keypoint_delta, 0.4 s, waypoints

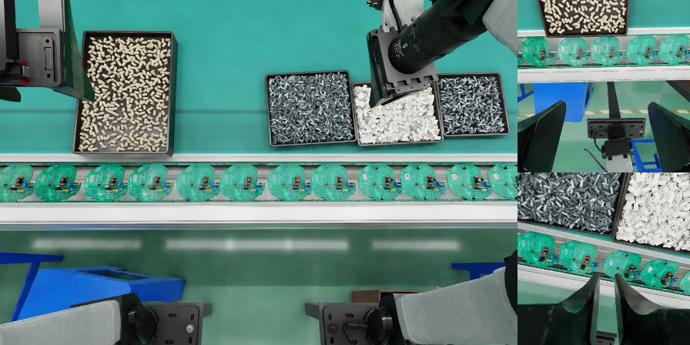R 208 378 309, -9 92 38, 97 0 23, 16. L -245 250 217, 2 89 46, 100 -1 -1, 87. Camera 558, 0 91 41, 100 0 0

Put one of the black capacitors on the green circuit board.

R476588545495504480484504486
